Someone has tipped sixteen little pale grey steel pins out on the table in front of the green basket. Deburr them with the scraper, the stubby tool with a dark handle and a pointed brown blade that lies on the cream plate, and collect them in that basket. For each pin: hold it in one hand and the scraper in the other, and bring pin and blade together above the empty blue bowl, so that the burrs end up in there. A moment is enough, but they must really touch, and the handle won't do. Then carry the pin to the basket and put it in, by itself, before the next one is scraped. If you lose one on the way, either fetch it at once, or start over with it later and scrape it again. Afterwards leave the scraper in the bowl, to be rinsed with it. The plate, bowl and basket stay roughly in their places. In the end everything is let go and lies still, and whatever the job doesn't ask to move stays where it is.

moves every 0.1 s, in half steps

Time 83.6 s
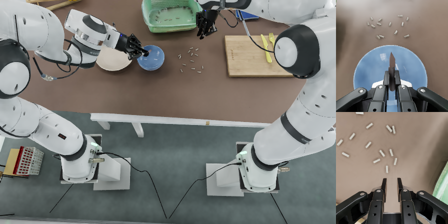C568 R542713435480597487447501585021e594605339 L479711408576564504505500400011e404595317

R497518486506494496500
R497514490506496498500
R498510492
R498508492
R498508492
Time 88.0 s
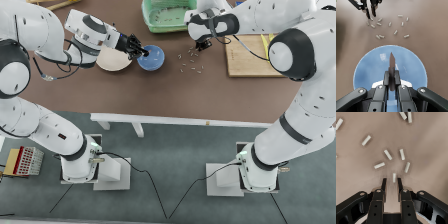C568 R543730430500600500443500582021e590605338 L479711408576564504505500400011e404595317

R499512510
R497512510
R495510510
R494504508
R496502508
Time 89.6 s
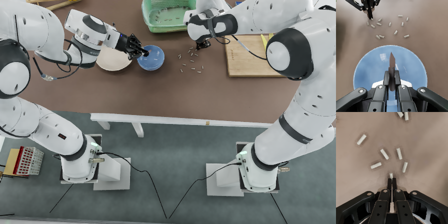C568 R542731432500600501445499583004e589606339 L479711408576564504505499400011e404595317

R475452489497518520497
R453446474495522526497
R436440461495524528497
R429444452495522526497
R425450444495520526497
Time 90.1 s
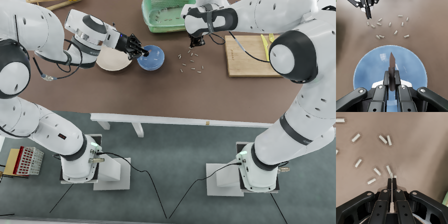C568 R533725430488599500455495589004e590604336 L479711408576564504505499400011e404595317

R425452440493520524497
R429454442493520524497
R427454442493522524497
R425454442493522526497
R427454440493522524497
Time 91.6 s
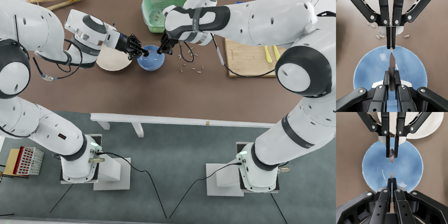C568 R492710409448585497493499600004e588600327 L479711408576564504505499400011e404595317

R476492495497508514497
R480492495499504510497
R478488495498502508497
R482488495498500508497
R478484497498502508497
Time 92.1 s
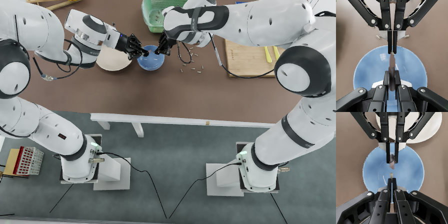C568 R490710408446584498495500600004e587600327 L479711408576564504505499400011e404595317

R474480499498502508497
R476480499498502508497
R478484499498502506497
R482486499498502506497
R486490499498502506497
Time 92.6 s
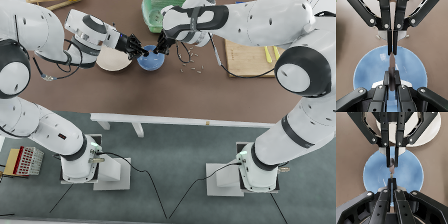C568 R488708408445583498495499600004e587600327 L479711408576564504505499400011e404595317

R486490501498502506497
R486490501498502506497
R486490501498502506497
R486490501498502506497
R486490501498502506497
R488492501
R488492501
R490492499
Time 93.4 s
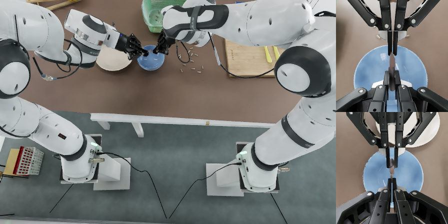C568 R488708408444583498496500600004e587601327 L479711408576564504505499400011e404595317

R490492499
R490492499
R490492499
R490492499
R490492499
R509494512504498500497
R529496523508496496497
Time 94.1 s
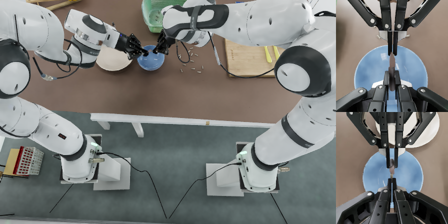C568 R488708408443582498496500600004e587601327 L479711408576564504505500400011e404595317

R543494550512496493497
R554494575514498491497
R552496571511498489497 L500504496
R550500578509498490497 L498504498
R546506580507496488497 L496504500
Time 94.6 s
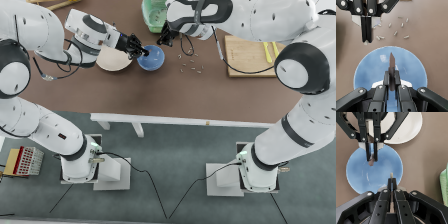C568 R492705420444583504496493600004e588601329 L480710408577564503505500400011e404595317

R547508588507494488497 L496504500
R540512568503494488497 L496504500
R540512570503496488497 L496504500
R542510576503496486497 L496504500
R544506586503496486497 L496504500
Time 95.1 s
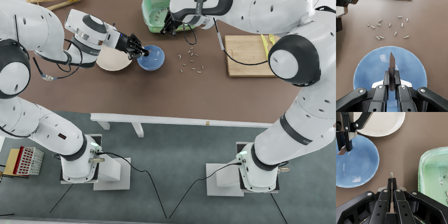C568 R496704434447584508494487599004e588604336 L480710408577564503505499400011e404595317

R539508566501496488497 L496504500
R542508570501498488497
R544510576503498486497
R546506586503498484497
R541508566501498486497 L498500504
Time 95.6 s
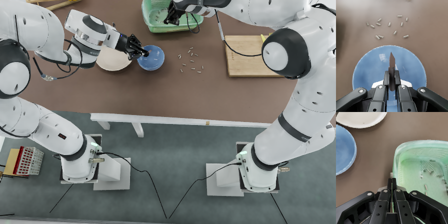C568 R500702448449585511493483598004e587609342 L479711408577564503505499400011e404595317

R542510570501498486497
R542510576501498486497
R547508588503498484497
R542510570501500486497
R536526572501500486497
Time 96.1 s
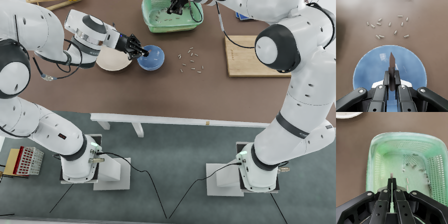C568 R504701461451586513491480598004e586615350 L479711408577564503505499400011e404595317

R528542575503500484497
R526552583503500484497
R514572573505500482497
R503588562505500482497
R492596546505500482497
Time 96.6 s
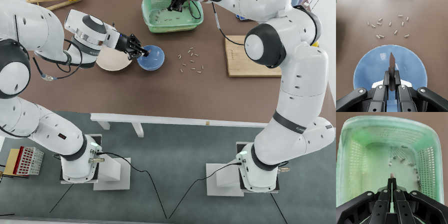C568 R504709473454587516490477597004e583624358 L479711408576564504505499400011e404595317

R494576534505500484497
R495566528507500484497
R501554524507500484497
R505548522507502484497
R507544520507502484497
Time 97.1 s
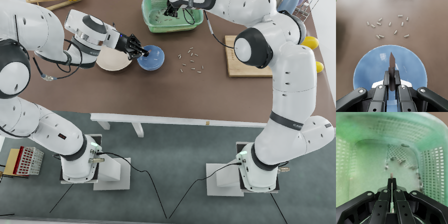C568 R500720477456588518488475596004e579632362 L479711408576564504505500400011e404595317

R509540518507502486497
R513530513505502486497
R517526511505502486497
R517524511505502484497
R517526511507502484497
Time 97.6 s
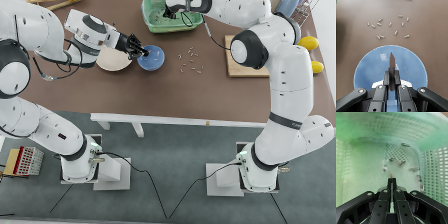C568 R498724478458589519487473595004e577635363 L479711408576564504505500400011e404595317

R515530511507500484497
R515530511507500484497
R517526511505502486517
R519520511505502486517
R520516509503502488517
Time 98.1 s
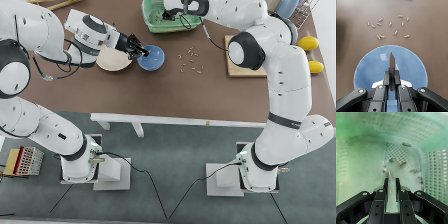C568 R497726479459589521486471595018e576637364 L479711408576564504505500400011e404595317

R520512507503502488506
R520512507503502488500
R520512507503502488500
R520512507503502488500
R520512507503502488500
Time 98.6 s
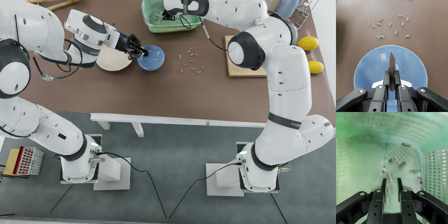C568 R497726479460589521486471595021e576637364 L479711408576564504505500400011e404595317

R522514505503502488500
R516512503501502490500
R510508501502500494500
R508506502
R508504502
R508504502
R508504502
R508504502
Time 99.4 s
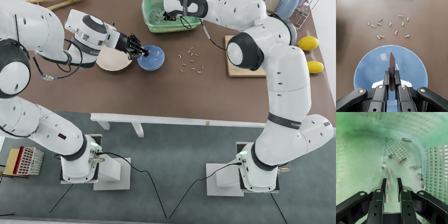C568 R499727479463590522486471595021e575637364 L479711408576564504505500400011e404595317

R508504502
R508504500
R504502500
hold
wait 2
R513470489494498496500
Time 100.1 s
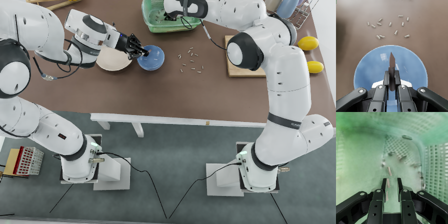C568 R500728480464590523485470594021e576637363 L479711408576564504505500400011e404595317

R527438481488496497500
R543400470482492495500
R554370459478490495500
R569366440478488497500
R576374424478486497500
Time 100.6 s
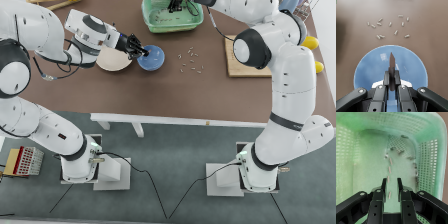C568 R507710477466593513482480596021e579630361 L479711408576564504505500400011e404595317

R573414408478486499500
R567452394480486501500
R560478387480486503500
R556492381480486503500
R556494377480486505500
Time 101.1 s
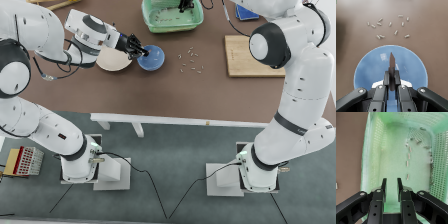C568 R519702465469595503477490597021e586618354 L479711408576564504505500400011e404595317

R556490377480486505500
R556490377482486505500
R556490377482486505500
R554490377482488507500
R548510385486488505500
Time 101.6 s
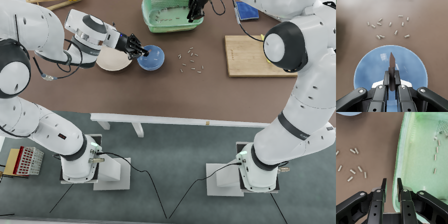C568 R529703451470595493473498596021e591610346 L479711408576564504505500400011e404595317

R541524396488490503500
R531532408492490500500
R516524429494492502500
R509524447498492500500
R504522460502492498500
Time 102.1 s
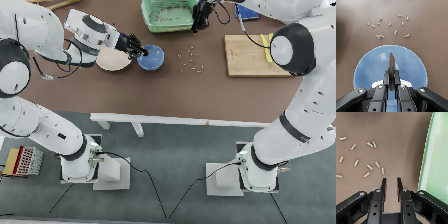C568 R535709439473596487470504595021e593606341 L479711408576564504505500400011e404595317

R504522466502492496500
R504520468504492494500
R505514472502492496500
R503512474502494494500
R503512476502494492500
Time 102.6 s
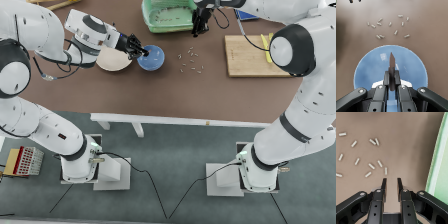C568 R535713437478597488467504594021e592606341 L479711408576564504505500400011e404595317

R503514478504494492500
R501518478503494490500
R501514480502496494500
R501508482
R503504486
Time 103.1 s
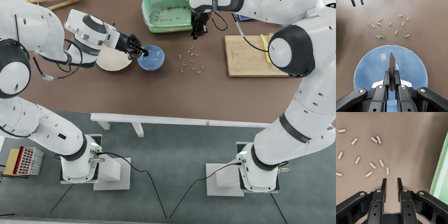C568 R535715436482598489465504594021e591606341 L479711408576564504505500400011e404595317

R505504488
R505504488
R503504488
R503502488
R503502488
R503504488
R503504488
R503502488
R503504488
R503502488
R503502488
R503504488
R503504488
R503504488
R503504488
R503504488
R503502488
R503500490
R502496492
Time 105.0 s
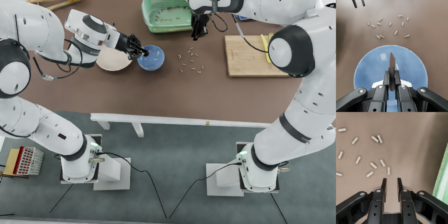C568 R535716435482598488466505594021e591606341 L479711408576564504505500400011e404595317

R502494492
R502492494
R502492494
R502492494
R502514492510500493500
R501534490517500489500
R499548484521500485500
R499550478521502485500
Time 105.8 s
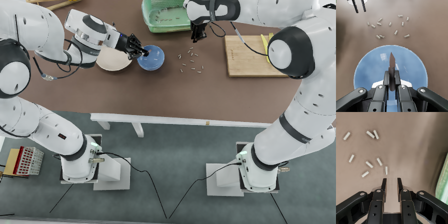C568 R535722435488599497465499594021e590606340 L479711408576564504505500400011e404595317

R501538480517502489500
R507528486517504489500
R512518491515504489500
R512514493515504489500
R510510493510502491500
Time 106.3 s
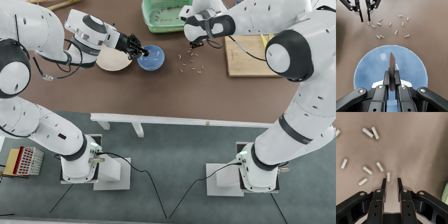C568 R535728434495600508465491593021e588606338 L479711408576564504505500400011e404595317

R508510496506502496500
R508508498
R508506502
R508508502
R506508502
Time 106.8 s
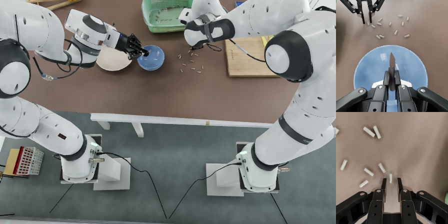C568 R535730433496599510465490593021e588606338 L479711408576564504505500400011e404595317

R504506502
R504506502
R504504504
R502504504
R502502504
R502502504
R502502504
R502502504
R502502504
R502502504
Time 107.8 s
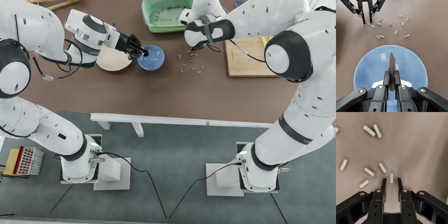C568 R535731433496599510465490593021e588606338 L479711408576564504505500400011e404595317

hold
hold
R500504502500500500486
R498504502500500500486
R498504502500500500480
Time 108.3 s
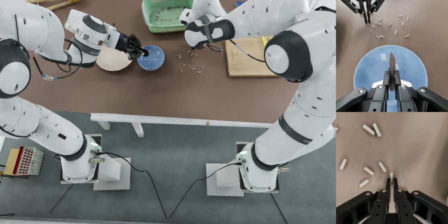C568 R536731433496599510466489593007e588606338 L479711408576564504505500400011e404595317

R498504502500500500493
R498504502500500500494
R498502502
R498496502
R498490502
R486470493497506510497
R473450485493510522497
R450438470491512528497
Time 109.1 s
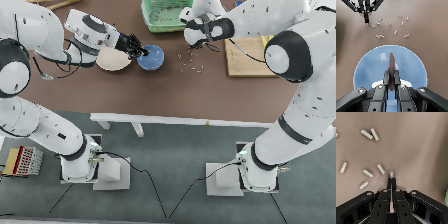C568 R533729433492599509470489595004e588605337 L479711408576564503505500400011e404595317

R438434457492510530497
R429438444491508528497
R451456448493504520497
R453460446491504520497
R449460445491506522497
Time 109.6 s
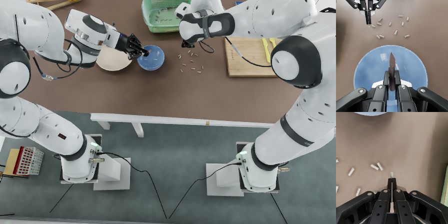C568 R521721426479598507478489597004e589602332 L479711408576564504505500400011e404595317

R439454441491506524497
R455462450493504520497
R453460448493504520497
R449462445493506522497
R439458437491506524497
